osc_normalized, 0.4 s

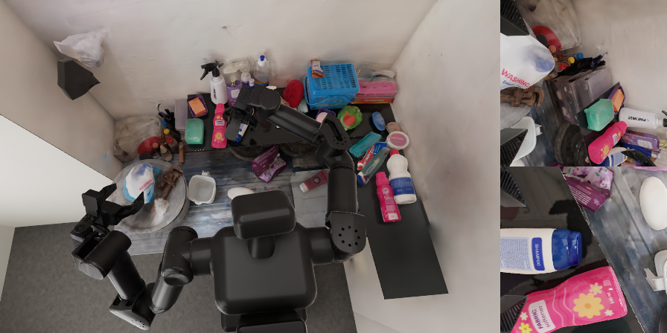R 542 36 328, 17 9 -98, 43 89 16, 98. L 270 448 423, 77 -28 -58, -36 -93 -3, 103. Camera -34 20 1391, 34 -1 -94, -8 -100 -2

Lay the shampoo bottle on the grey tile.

[0.017, -0.010, 0.001, -0.025, -0.008, 0.009, -0.89, 0.000, 0.000, 0.000, 0.000, 0.000, 0.000, -1.00]
